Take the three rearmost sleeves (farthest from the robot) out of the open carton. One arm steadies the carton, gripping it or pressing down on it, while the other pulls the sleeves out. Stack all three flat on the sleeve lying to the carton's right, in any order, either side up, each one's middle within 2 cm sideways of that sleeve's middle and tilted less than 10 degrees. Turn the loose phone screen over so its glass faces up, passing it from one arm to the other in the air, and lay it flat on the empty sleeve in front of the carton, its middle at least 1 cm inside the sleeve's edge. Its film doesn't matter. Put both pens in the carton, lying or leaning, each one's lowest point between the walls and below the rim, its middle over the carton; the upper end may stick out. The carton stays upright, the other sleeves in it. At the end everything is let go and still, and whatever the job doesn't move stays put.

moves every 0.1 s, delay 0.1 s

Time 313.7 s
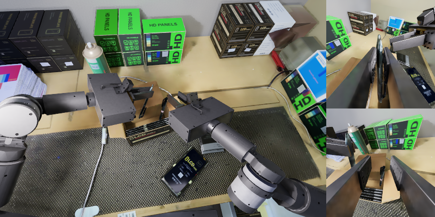C562 R513611319450541576586522545031e609606234 L496607319585537539546487412010e415605229

R504498498 L506512502
R504498498 L506512502
R504497498e499505497 L506512502
R504497497e498505497 L506511501
R503497497 L506511501
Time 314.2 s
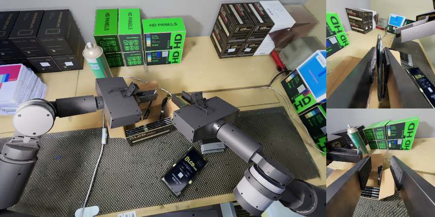C562 R516609318450541576587522545031e610607234 L499613321585537539546487412010e417607229

R503497498 L506512502
R503496498 L506512502
R503496498 L505512501
R503496498 L505512501
R503496498 L504511501
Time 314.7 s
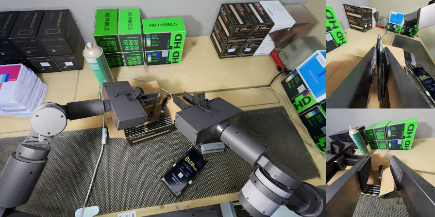C562 R517607316450541576586522545031e611608234 L502620322585537539546487412010e420608228

R503496498 L503510501
R502495498 L503509501
R502495498 L503509500
R502495499e496502498 L502510500
R501495499e495502498 L502510501
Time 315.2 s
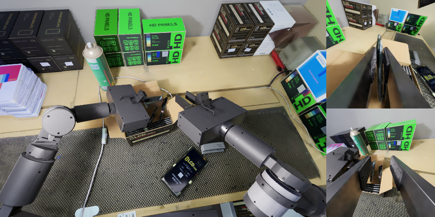C562 R519605316450541576586522545031e611607234 L503626322584537539546488412010e421609228

R500495498 L501505501500500500527
R501495499 L500501500500500500527
R501495499 L500500500500500500510
R501495499 L500500500
R500495499 L497496498
